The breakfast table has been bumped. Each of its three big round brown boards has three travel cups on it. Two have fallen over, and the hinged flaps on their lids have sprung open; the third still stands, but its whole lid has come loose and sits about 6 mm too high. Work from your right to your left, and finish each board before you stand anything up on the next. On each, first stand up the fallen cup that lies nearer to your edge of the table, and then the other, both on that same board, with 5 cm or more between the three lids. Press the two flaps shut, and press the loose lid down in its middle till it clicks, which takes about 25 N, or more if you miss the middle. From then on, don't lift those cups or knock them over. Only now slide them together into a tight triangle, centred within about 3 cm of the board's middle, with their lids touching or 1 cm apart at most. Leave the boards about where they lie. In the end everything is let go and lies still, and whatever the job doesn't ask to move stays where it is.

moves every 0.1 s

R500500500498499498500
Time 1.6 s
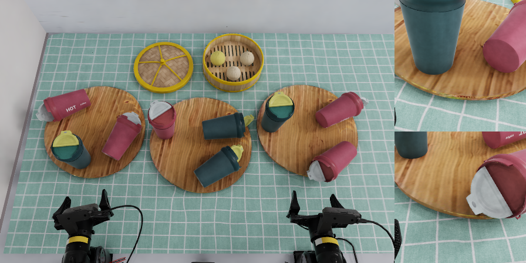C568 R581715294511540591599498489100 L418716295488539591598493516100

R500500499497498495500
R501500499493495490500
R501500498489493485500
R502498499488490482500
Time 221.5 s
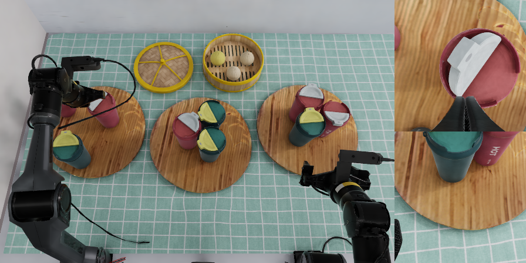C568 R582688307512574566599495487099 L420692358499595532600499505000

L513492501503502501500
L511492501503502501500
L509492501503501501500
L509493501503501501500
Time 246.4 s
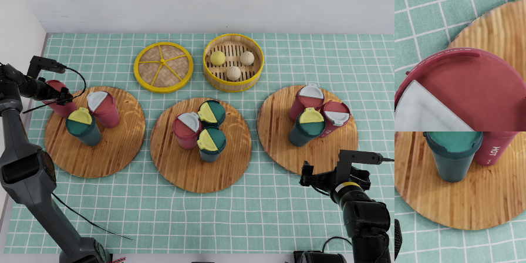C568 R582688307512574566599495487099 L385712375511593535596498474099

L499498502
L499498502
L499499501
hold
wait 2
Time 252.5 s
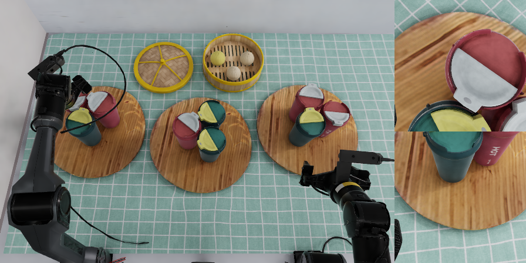C568 R582688307512574566599495487099 L404692356471589535570495571099

L509488462504517502500
L509490462505518503500
L509492468504516503500
L510495468505516503500
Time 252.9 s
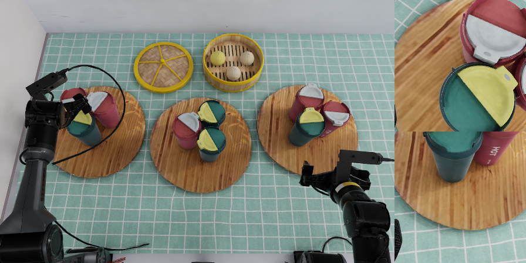C568 R582688307512574566599495487099 L407689343475587543583496556099

L512497466505518504500
L511499472504515503500
L512500471505516504500
L514503468505516504500
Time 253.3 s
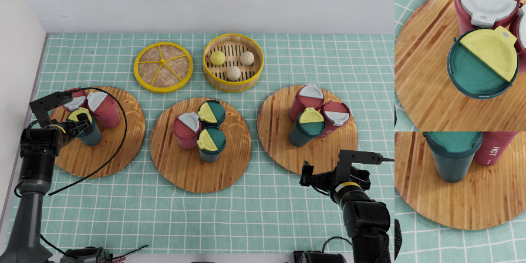C568 R582688307512574566599495487099 L410689332479584551592498540099

L512503472505514503500
L514504472505514503500
L514505473506514503500
L514505473506513503500
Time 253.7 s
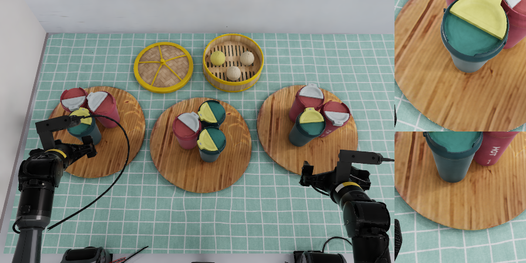C568 R582688307512574566599495487099 L413690321485580557597501525099

L511504481505510502500
L509503485504508500500
L508503487504506499500
L508503488504505499500
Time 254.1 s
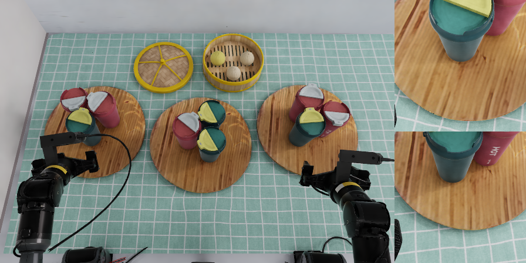C568 R582688307512574566599495487099 L416691315489578561599502515099

L507503490504504499500
L506502492504503499500
L505502493503503499500
L505501494503503499500
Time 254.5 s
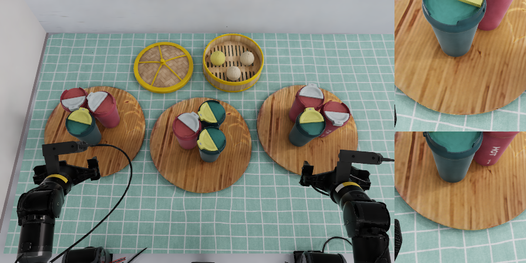C568 R582688307512574566599495487099 L417692312491577564599502512099

L505501494503503499500
L505501495503502499500
L504501497502501499500
L503500500
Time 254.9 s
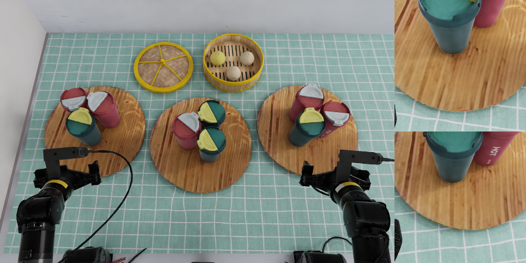C568 R582688307512574566599495487099 L418692310492575565600502509099

L502500501
hold
hold
hold
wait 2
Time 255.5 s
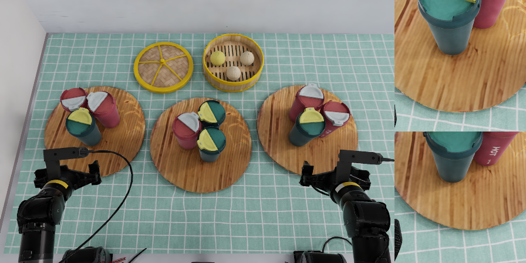C568 R582688307512574566599495487099 L418693310492575566600502509099

hold
hold
hold
hold
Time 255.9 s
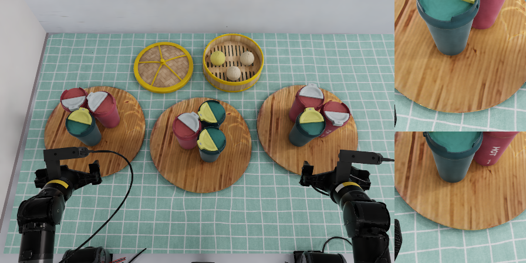C568 R582688307512574566599495487099 L418693310493575566600501510099

hold
hold
hold
hold
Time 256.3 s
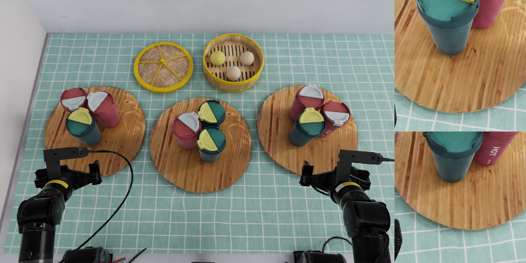C568 R582688307512574566599495487099 L419693310493575566600501510099

hold
hold
hold
hold
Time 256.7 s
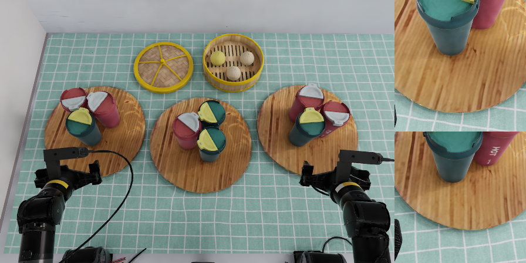C568 R582688307512574566599495487099 L419693310493575566600501510099

hold
hold
hold
hold
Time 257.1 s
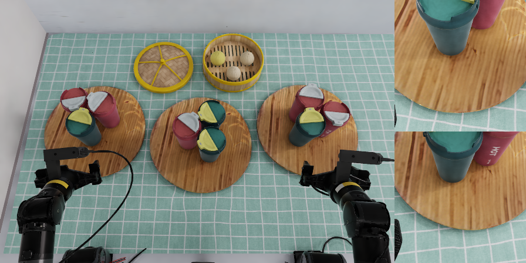C568 R582688307512574566599495487099 L419693310493575566600501510099

done
